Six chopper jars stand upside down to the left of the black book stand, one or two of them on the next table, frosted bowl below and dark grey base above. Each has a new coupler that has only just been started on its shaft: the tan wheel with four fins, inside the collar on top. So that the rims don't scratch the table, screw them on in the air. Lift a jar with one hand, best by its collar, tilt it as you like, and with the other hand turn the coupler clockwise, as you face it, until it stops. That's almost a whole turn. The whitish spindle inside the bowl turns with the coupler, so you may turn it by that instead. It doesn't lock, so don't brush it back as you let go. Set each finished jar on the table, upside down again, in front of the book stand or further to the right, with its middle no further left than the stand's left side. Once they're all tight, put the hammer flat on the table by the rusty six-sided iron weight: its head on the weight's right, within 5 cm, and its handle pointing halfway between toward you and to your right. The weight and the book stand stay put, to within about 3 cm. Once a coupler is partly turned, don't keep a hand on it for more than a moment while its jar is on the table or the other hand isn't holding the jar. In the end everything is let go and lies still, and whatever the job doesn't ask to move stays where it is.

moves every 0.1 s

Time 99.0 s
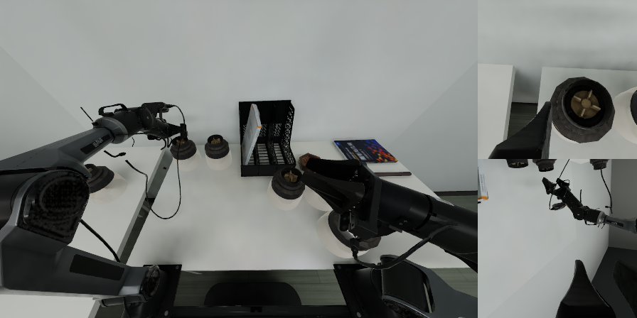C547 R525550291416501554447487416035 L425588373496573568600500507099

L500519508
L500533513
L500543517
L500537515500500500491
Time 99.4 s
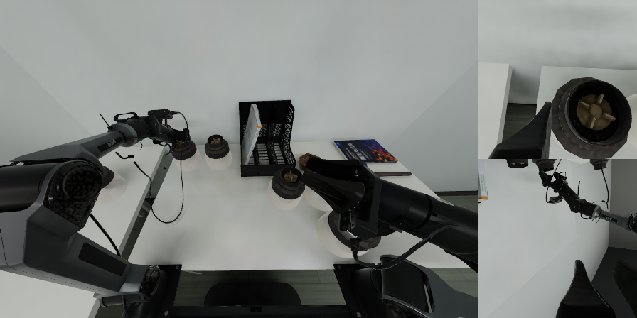C547 R525550291416501554447487416035 L424598377495573568600500507097

L501528512500500500491
L501513506500500500463
L502505503500501500467
L502502500500500500482
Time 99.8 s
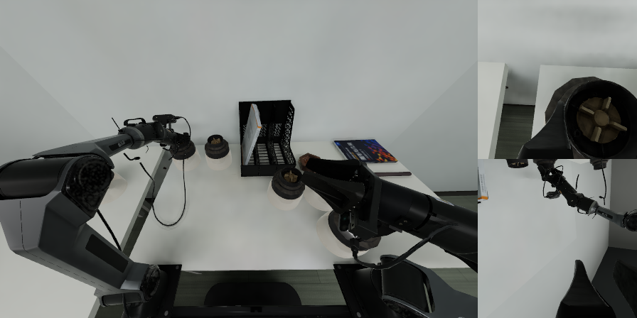C547 R525550291416501554447487416035 L424603379495573568600500507075

L502502500500500500485
L502502500500500500485
L501502500499500500485
L501491500
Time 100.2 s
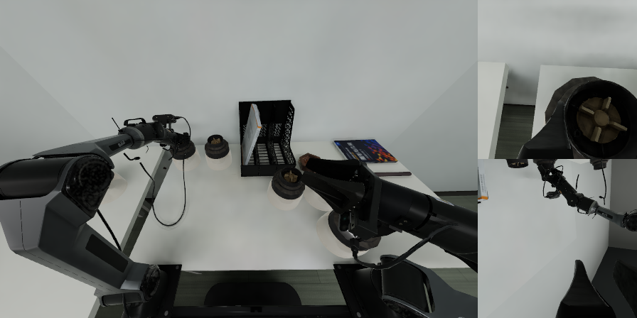C547 R525550291416501554447487416035 L424603380495573568600500507075

L501480500
L504459487496501500490
L507439474493502499490
L515430455491503496490
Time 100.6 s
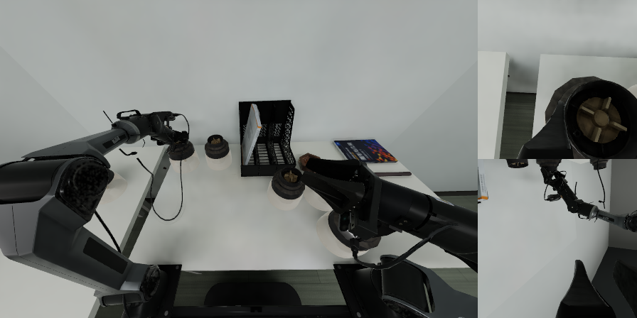C547 R525550291416501554447487416035 L425597374496581559600501506075

L523426442490504493490
L536434436492503483490
L548443435493501474490
L558449439496499466490
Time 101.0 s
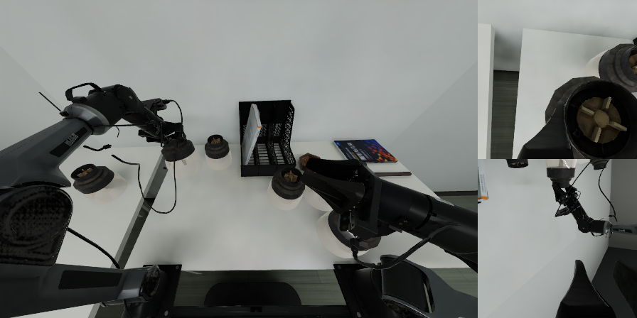C547 R525550291416501554447487416035 L436580354512587548598483505075

L563452443498496461490
L565456445497495458490
L566458445496495457490
L566458445495495456490
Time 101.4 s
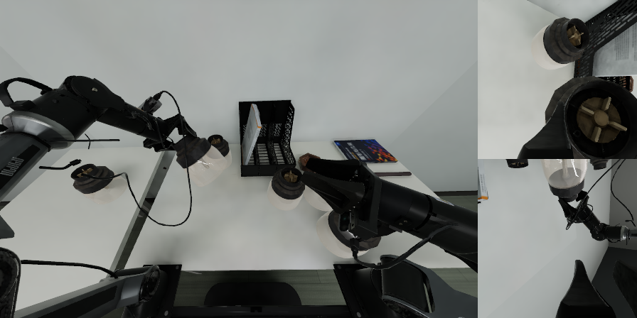C547 R525550291416501554447487416035 L455570337545577545582444514074

L567457444494496456490
L567456443492498455490
L567456443490500454490
L564458444489503455490
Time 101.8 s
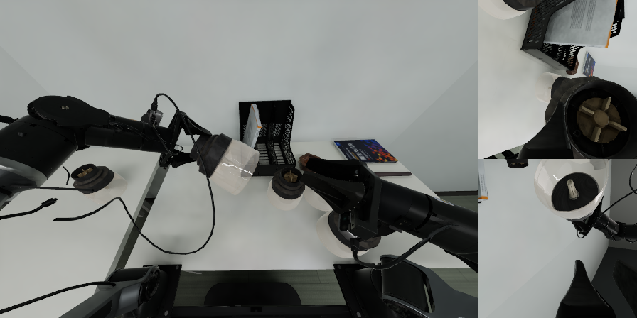C547 R525550291416501554447487416035 L475561320573555541548416526074

L560458446489505456490
L546463460492504465490
L534468472495503473490
L519475484499501483490
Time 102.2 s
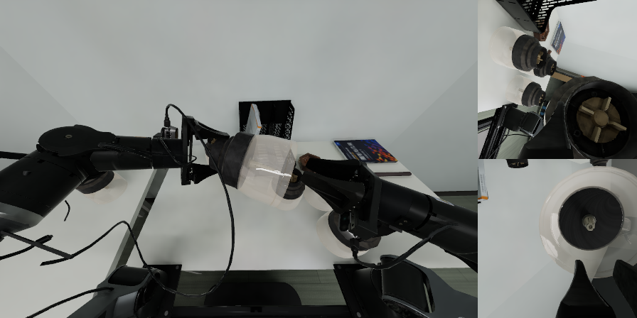C547 R525550291416501554447487416035 L489555308588533534521408534074

L510479491501501489490
L505481494502501493490
L504482493502501494490
L504482493502501494490
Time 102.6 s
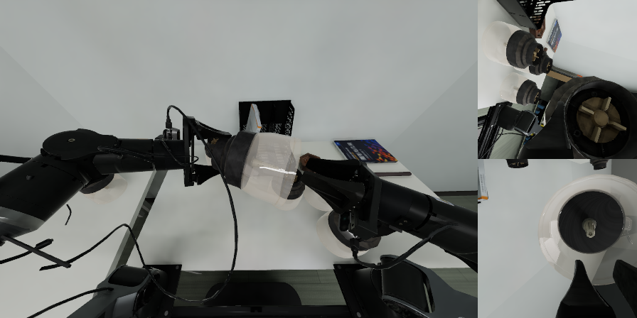C547 R525550291416501554447487416035 L490554308589530534518408535074

L504482493502501494490
L504485494502501495490
L503489496501501497490
L501494498
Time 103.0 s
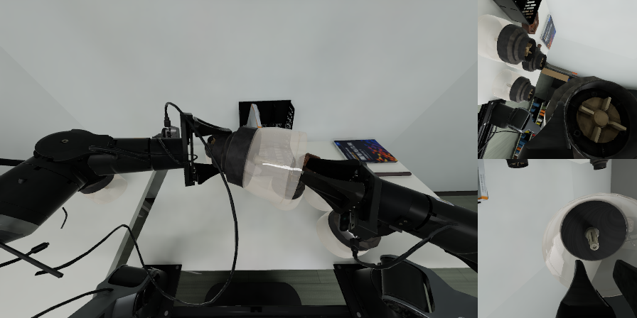C547 R525550291416501554447487416035 L491551306590526534514407534074

L500496499
L500498499
hold
hold
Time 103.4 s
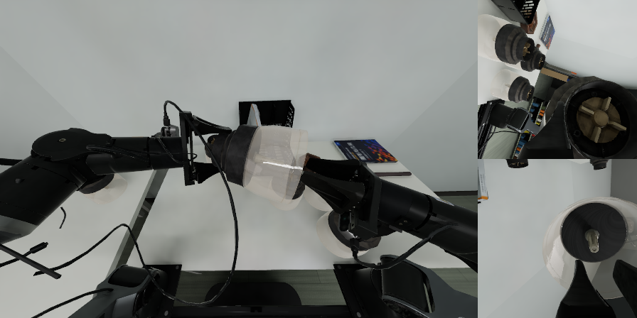C547 R525550291416501554447487416035 L491551306591526534514407533074

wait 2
R500500500500500500510 L504500500500502500490
R500501500500500500510 L508500500500503500490
R500501500500500500505 L519501498500507500490
L529503499499511500490
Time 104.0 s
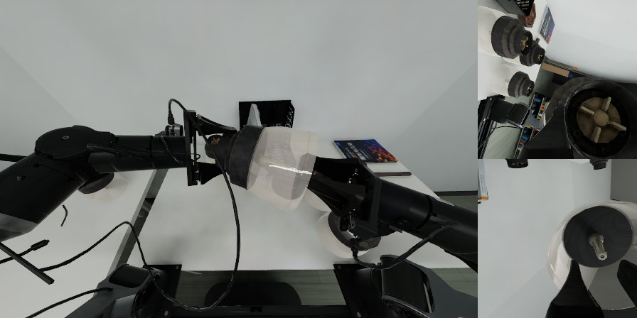C547 R525550291416501554447486416045 L495549304593525528516407532074

L534504502499512500490
L535504504499512501490
R500500500500500500489 L527504505500508501490
R500500500500500500489 L519503505500505501490
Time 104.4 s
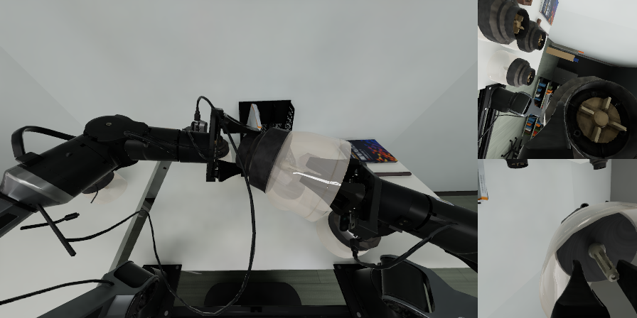C547 R525550291416501554447486416040 L504550304595525516520407531074

R500500500500500500460 L510504505
R500500500500500500465 L505503505
R501500501500501500481 L503504503
R501500501500501500488 L502503502
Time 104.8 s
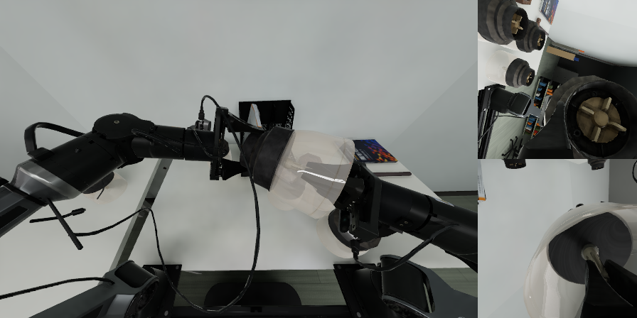C547 R525550290415501553448486416013 L506550305596526515520407531074

R501500502500501500488 L502503502
R501500502500501500488 L502503501
R501500501514500492490 L502503501
R500500500527500483490 L502503501
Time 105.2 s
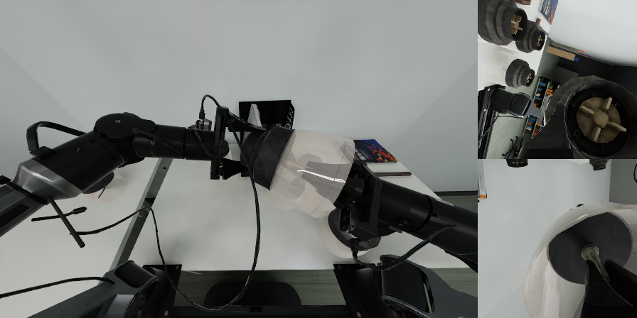C547 R525550291415501553447493416013 L506550305596525515520407531074

R500500500554501465490 L501503500
R500500499575500452490 L501502500
R500500499596501438490 L501502499
R499501499608501430490 L501502499
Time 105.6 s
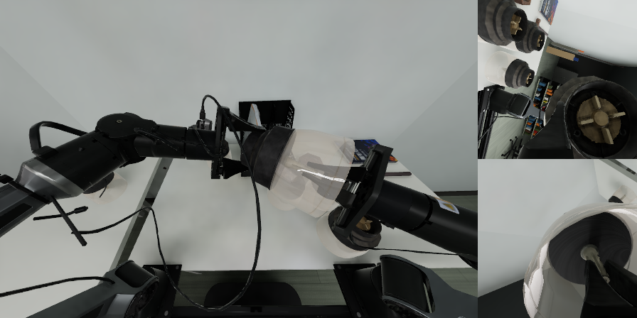C547 R525550291416501555460567438013 L507550305596525515520407531074

R499501498615501426490 L500502499
R498502497617501424490 L500502499
R498503497617501423490 L500502499
R499504497617501423490
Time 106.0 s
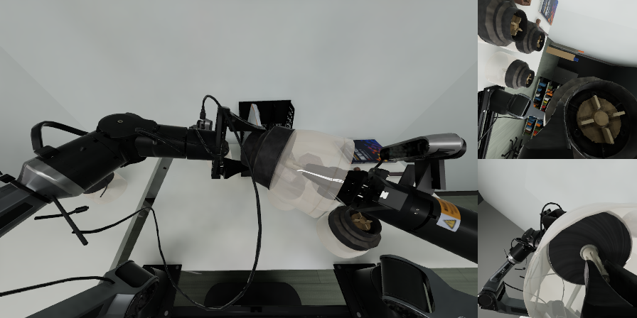C547 R525548290417497555542562567013 L507550306596525515520407531074

R499505498617502423490
R499506499617502423490
R500506499617502423490
R501505501617502424490
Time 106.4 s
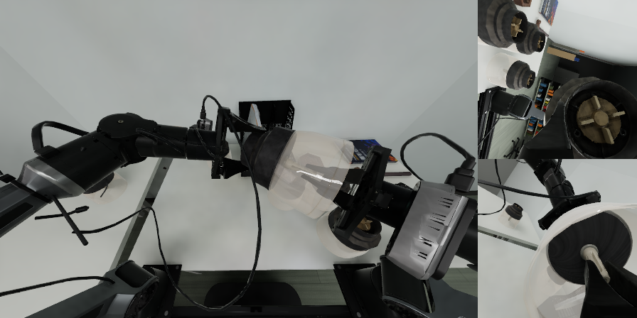C547 R524550289415498553533420550013 L507551306595526515521407529074

R501504502613502427490
R502502502609502430490
R502501502593502441490
R501499502579501450490
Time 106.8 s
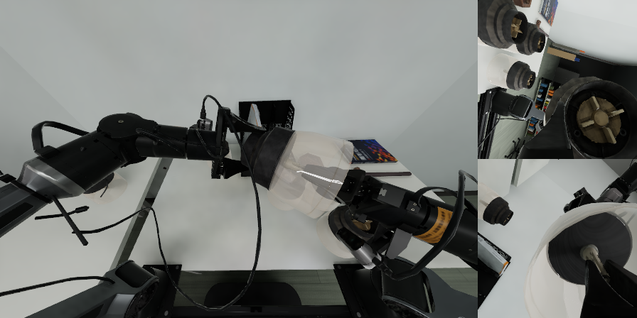C547 R525551290415500552464426442013 L507551306595526515521407529074

R501498501559501463490
R501498501546501471490
R501497500533500480490
R501497501528501483490
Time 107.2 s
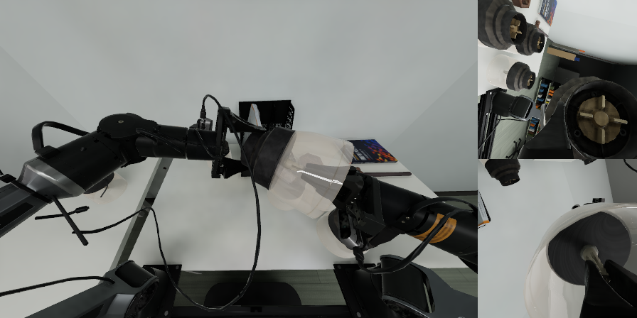C547 R525552291415501553450467420014 L507550306595526515521406528074

R500497500523500486524
R501497501517501490523
R501497501511500494517
R501497501504501498500
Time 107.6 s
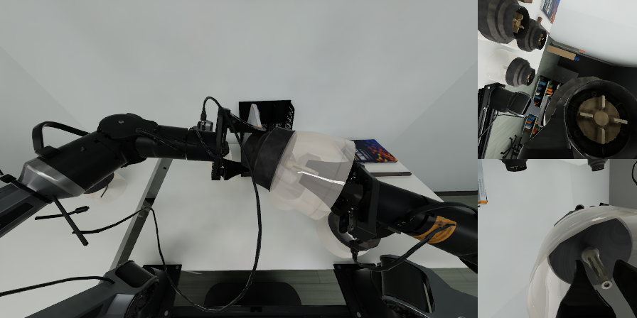C547 R525551291415502553448485416035 L507551305596526514520408532074

R501497501 L499499502503500500490
R501497501 L499499502
R502497502 L499500502
R502498502
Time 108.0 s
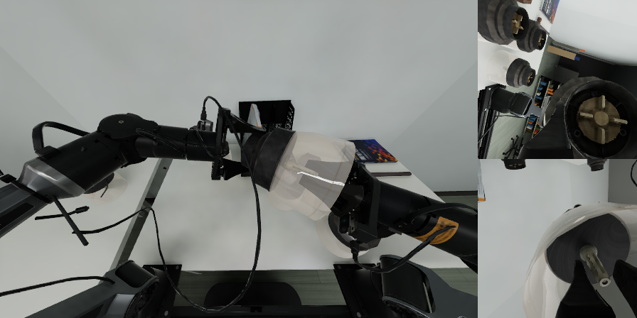C547 R525551290415501553448487416036 L507551305596526514521407531074

R501499502
hold
hold
hold
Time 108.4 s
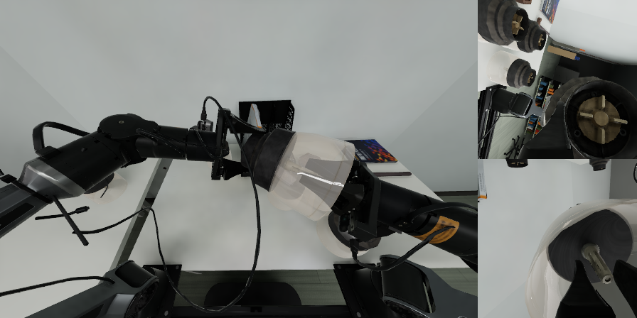C547 R525551291415501553447488416036 L507551305596526514521407530074

hold
L491499502500496500490
L482499503500493500490
L462499503500486500490
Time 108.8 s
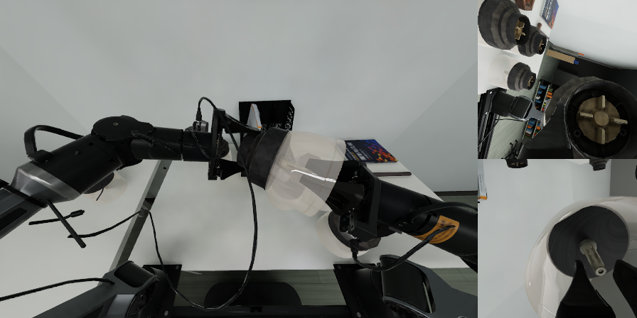C547 R525551291415501553447488416036 L503551306595526519519407531074

L447498503500480499490
R500486500502500503500 L449511508509488509490
R500472501504500505500 L457524515518499520490
R501449501500499514500 L487535507529514532490
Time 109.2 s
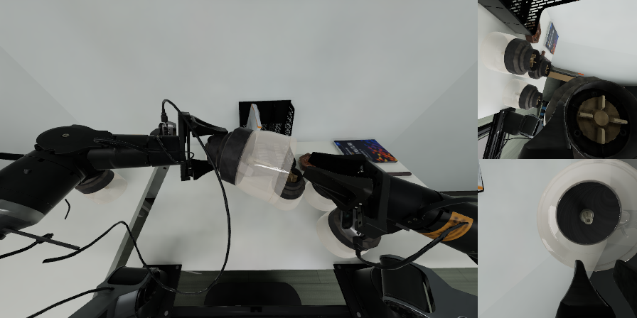C547 R525544291416496554447487416036 L487554310588532534526406522074

R502433500495498521500 L513541496535525538490
R505424497485495530500 L539537485537530536490
R507423495477492536500 L552532482537530531490
R507437494470489536500 L561528480537529526490
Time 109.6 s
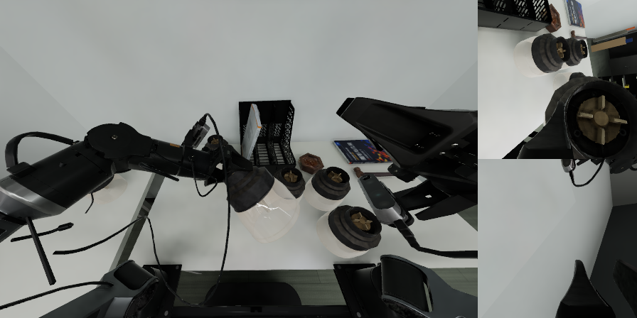C547 R527522291418479553456464418036 L498566303582554519557421478074

R507451495467486534500 L565527480537529522490
R504474497464485530500 L569527480539529520490
R501490499462484527500 L572528480540529518490
R499499501460484526500 L575529481541529516490
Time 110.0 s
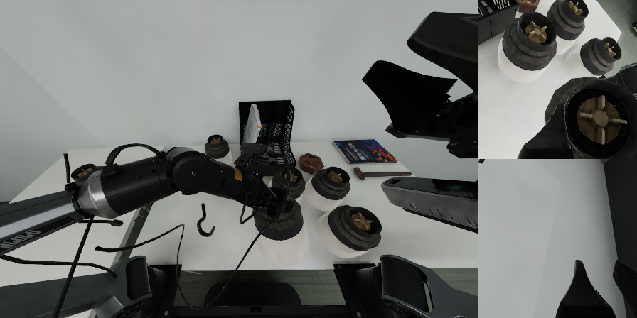C547 R529509289420469551491421439036 L523581290570571512553459426074

R499501501460484525500 L577530482542530513490
R499500500460484525500 L567529489537526509490
R499500500461484526500 L558527495533522506490
R499500500461484526500 L537522505521512501490
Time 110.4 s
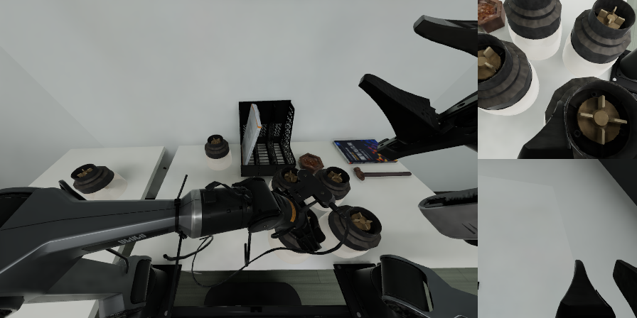C547 R529509289420469552524405479036 L541597285561578517532495405074

R499500500461483526500 L522518512512505497490
R499500500461483526500 L513512514506501494490
R499500500461483526500 L509511513504500494490
R499500500461484526500 L507506510504500495527
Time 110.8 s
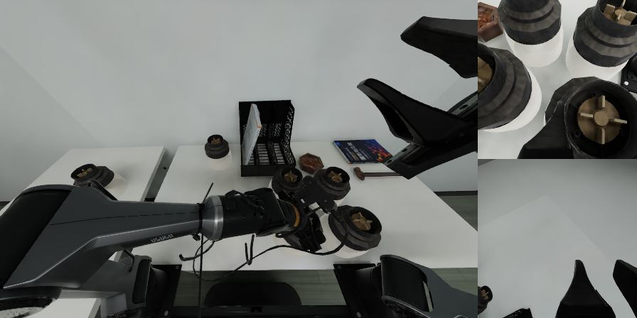C547 R528509289421468552549417525036 L545602287564575519530499405078

R499500500461484526500 L505504506503501497527
R500499500461484526500 L503503504503501499518
R500499500461484526500 L501506503503501501500
R500499501461484526500 L497498502503501501500
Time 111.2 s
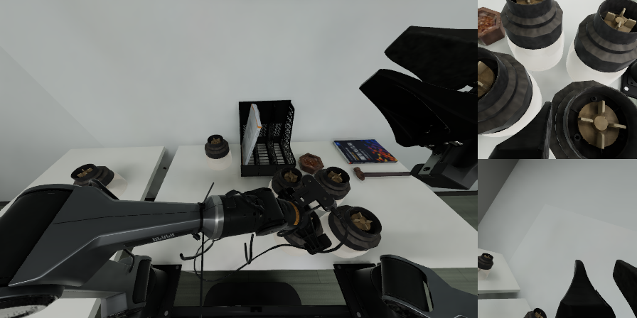C547 R528509288421469552561453564036 L546602287565573520531498405099

R500499501461484527500 L494491501503502501500
R500499501461484527500 L475477499500499501500
R500499501461484526500 L457464497497496502500
R498512502460485524500 L435468503494489503500
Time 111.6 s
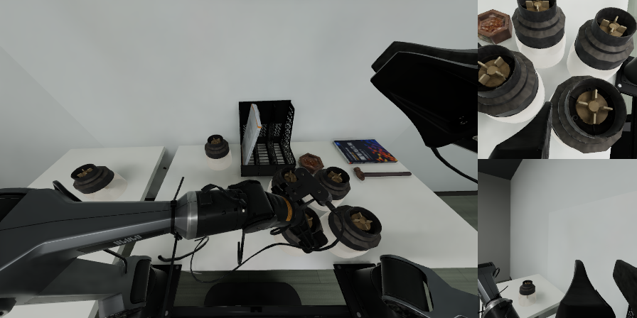C547 R528509288421469552554504584036 L538593287565573520534495406099

R495525504458486521500 L421479511492485505500
R492551505455487517500 L414492518492481507500
R491568505453489514500 L413498520492479507500
R494578504451491513500 L413501521493477507500
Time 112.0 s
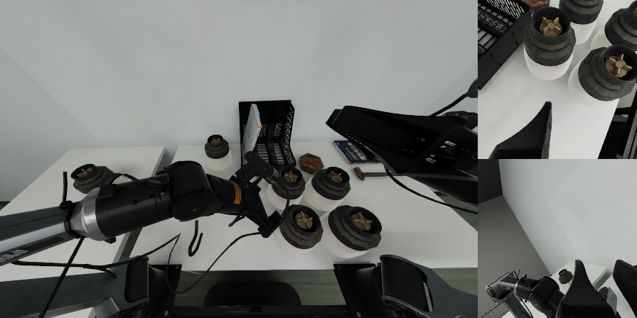C547 R525526290418483554538555574036 L510587293557578527555489417099

R497579502451494513500 L413502521494476507500
R501565499453496516500 L413503521495474507500
R503551498454498518500 L413504520497473508500
R504527499457499522500 L413505519498472509500
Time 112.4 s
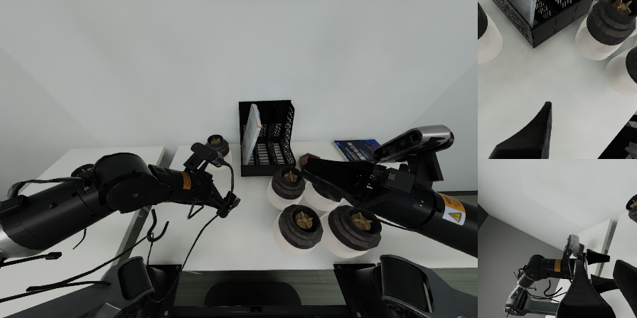C547 R524548290416500554522591535036 L482586302542582539579488440099

R504512500459500525500 L412505519498472510500
R504503501460501527500 L411505519499471511500
R504501501460501527500 L412505517500470511500
R504500501460501527500 L412505516500470511500
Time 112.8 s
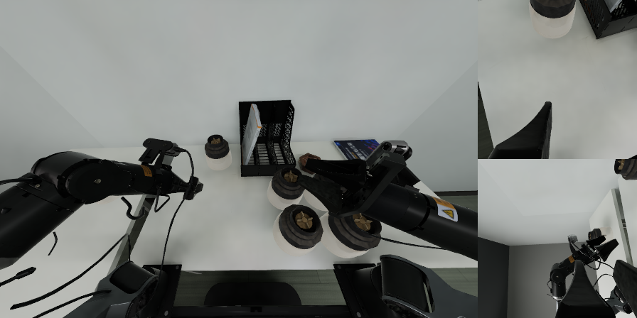C547 R524550290416502554495599488036 L453586309518585550596496472099

R504500502460502527500 L411504515500470511500
R504501502460502527500 L411504514500470511500
R504501502460502526500 L412504514500471510500
R504501502460502526500 L412502517502472508500
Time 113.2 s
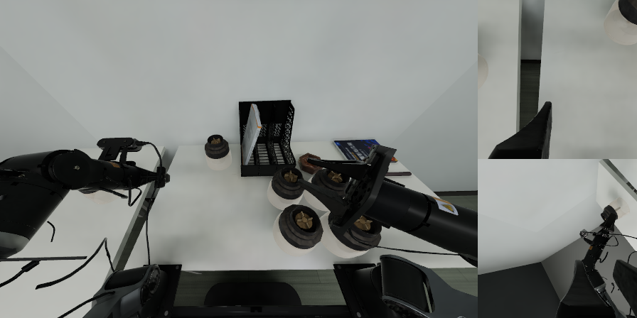C547 R524550290415502553468578447036 L424586314491585553599504509099

R504501502460502526500 L411501519503473508500
R504501502460502527500 L411500519504474507500
R504502502459502526500 L411500519505475506500
R504502503459502526500 L411500518506476505500
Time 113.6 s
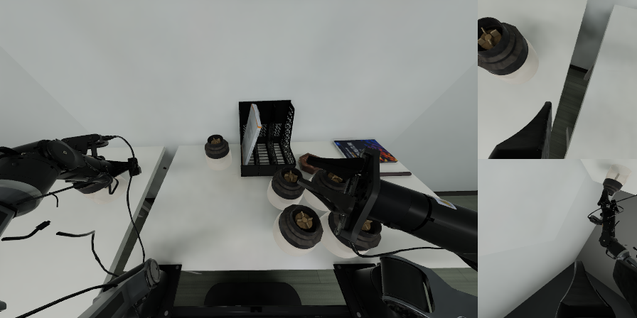C547 R524550291415501553451535420036 L395588320471582549591508540099

R504502502459502526500 L411501517506477504500
R504502502466502522500 L411499516508478503500
R504503502472502518500 L411499516508479503500
R504503502483502511500 L415500515509480502500
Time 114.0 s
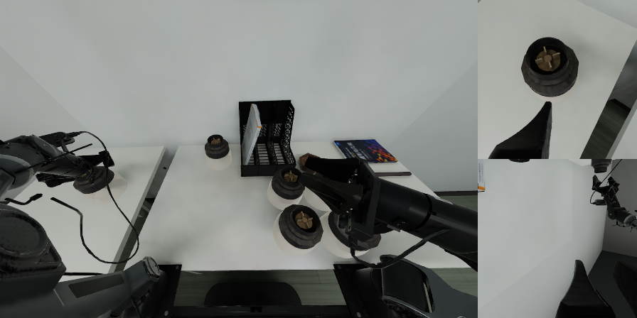C547 R524550291415501552448493415036 L366589325458578546578505563099

R504503502491502506500 L420500514509481502500
R504503502496502502500 L440499511508486502500
R504503503 L457499508506491502500
R505503503 L477498505503496502500
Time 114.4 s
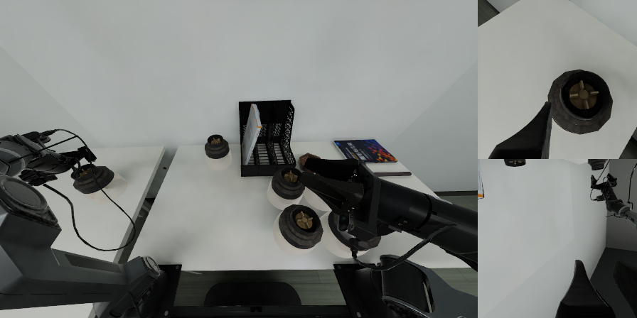C547 R524550290415501552448488415036 L348589329451574545567500574099

R504503503 L488499503
R504503503 L494499501
R503502502 L495500500
R502501502 L495500500
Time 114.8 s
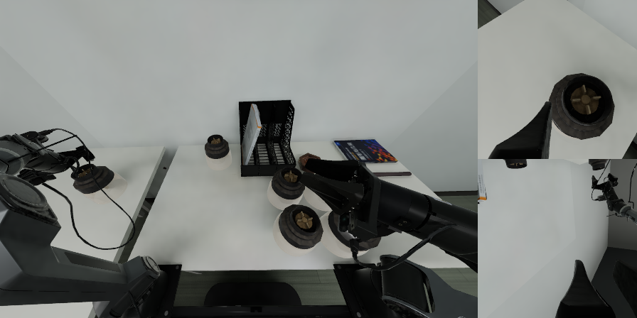C547 R525551291415501553447487416036 L347589329450574546567499575099

L495500500
L496500500
L497499500
L498499499
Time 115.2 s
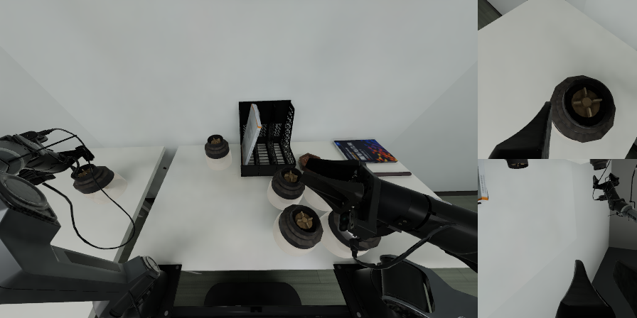C547 R525551291416501554447487416036 L346589330449573546566499575099

hold
hold
hold
hold
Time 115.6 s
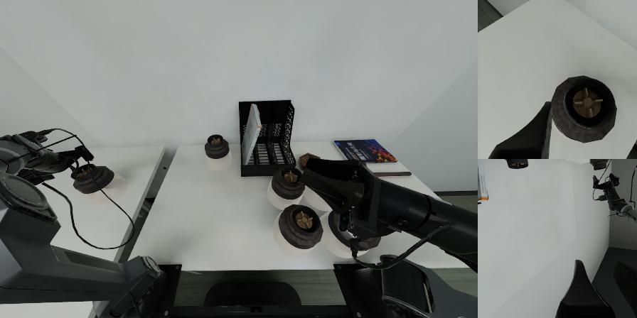C547 R525551291416501554447487416036 L345589329449573546566500575099

L497509503
L494518506
L491532510
L490542513
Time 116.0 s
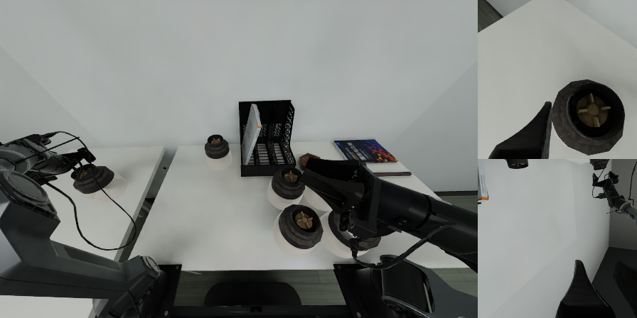C547 R525551291416501554447487416036 L342594331448572546566500575099

L493539511499501499491
L496530509499501499491
L501516506499501500463
L504511503499501499467
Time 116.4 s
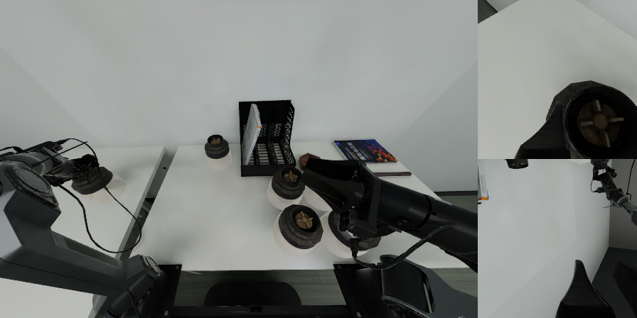C547 R525551291416501554447487416036 L340601334447572546566500575075

L505509501499501498482
L505509500498501498485
L505509499498501498485
L505509499498501498485
L504497499
L503485499
L518466497499501495490
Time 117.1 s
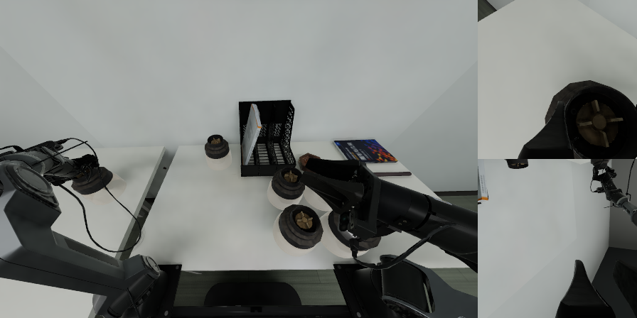C547 R525551291416501554447487416036 L341601334449574545566500575074

L533448496501501493490
L556443494505502489490
L571439495510503488490
L581443496513504486490
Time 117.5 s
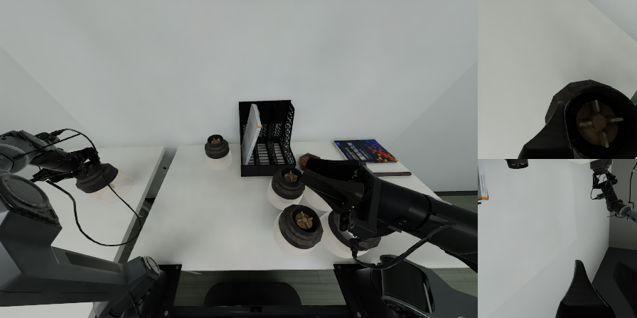C547 R525551291416501554447487416036 L358590331462581546567490573074

L586453494513504483490
L588461492512505482490
L588464491512505481490
L588465491512506481490
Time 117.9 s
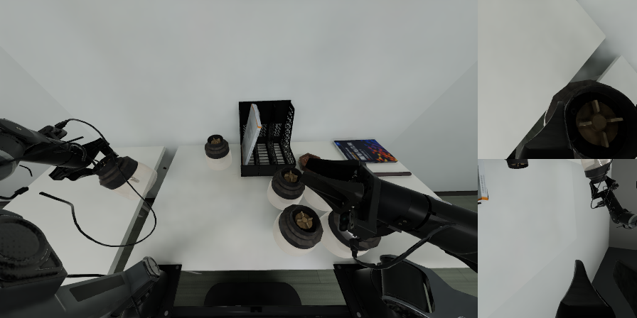C547 R525551291416501554447487416036 L386582327483582554566469568074

L589465491512507480490
L590465490512507479490
L590465489512508478490
L591466488512509476490
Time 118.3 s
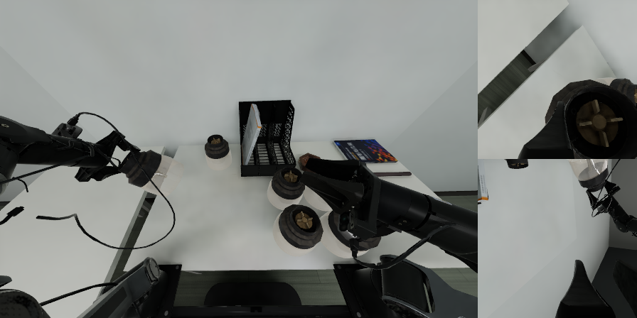C547 R525551291416501554447487416036 L413574323506579562561448560074

L591466487512510475490
L592466485511512474490
L592465484510513472490
L591463481508516470490
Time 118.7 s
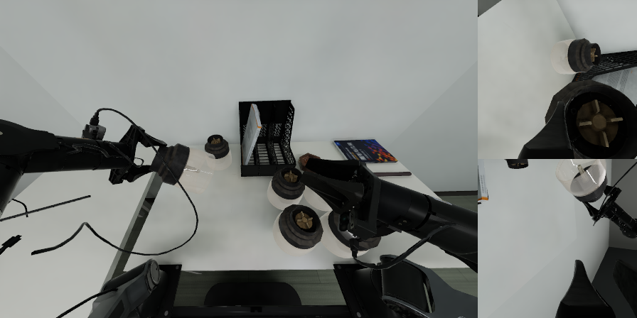C547 R525551291416501554447487416036 L442567319535568565551428548074

L591462479507517468490
L590461476504521466490
L588460474502523465490
L582459475500524465490
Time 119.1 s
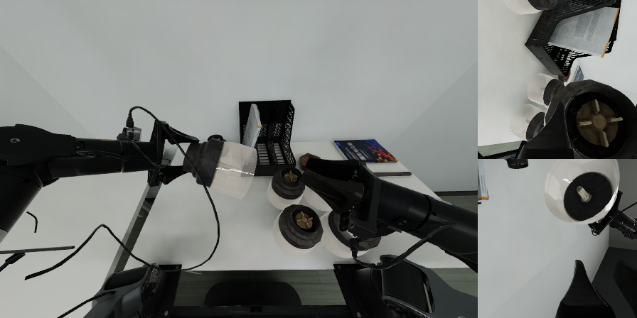C547 R525551291416501554447487416036 L470560312569550552534414537074

L577459475499523466490
L558465482499518472490
L542472489499512479490
L523479496501506487490
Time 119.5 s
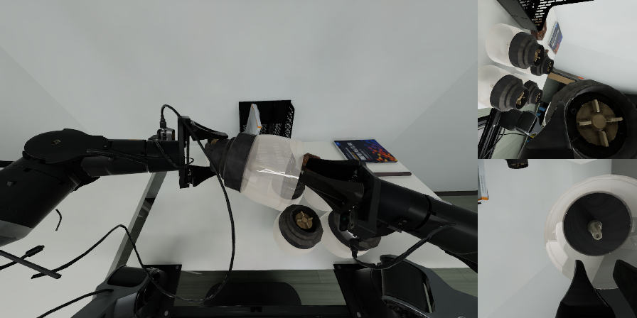C547 R525551291416501554447487416036 L489554307588531535519408535074

L511483499502502492490
L505484498502501494490
L504483497502501494490
L504484496502501494490
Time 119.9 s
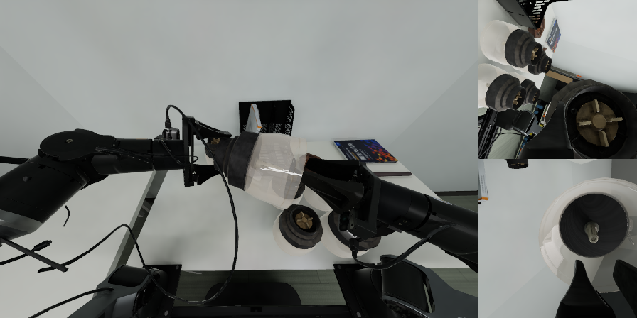C547 R525551291416501554447487416036 L490554308589530534517408535074

L504484496502501495490
L503487497501501496490
L502490497
L501491497
